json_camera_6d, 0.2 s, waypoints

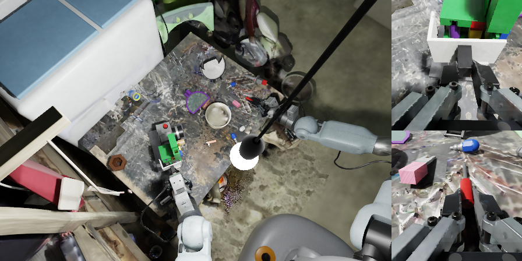R 266 -152 1204, -71 -48 52, 66 -71 25, 13. L -88 154 958, -30 -49 82, 93 -36 12, 14. Camera 1099, 0 -33 -94
{"right": {"position": [0.266, -0.152, 1.204], "rotation": [-0.246, -0.518, -0.819, 0.661, -0.708, 0.249], "gripper": 0.013}, "left": {"position": [-0.088, 0.154, 0.958], "rotation": [-0.234, -0.795, -0.560, 0.926, -0.358, 0.120], "gripper": 0.014}}

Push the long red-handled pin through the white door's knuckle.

{"right": {"position": [0.268, -0.161, 1.175], "rotation": [-0.249, -0.522, -0.816, 0.664, -0.705, 0.249], "gripper": 0.000}, "left": {"position": [-0.088, 0.154, 0.958], "rotation": [-0.233, -0.796, -0.558, 0.926, -0.357, 0.122], "gripper": 0.000}}
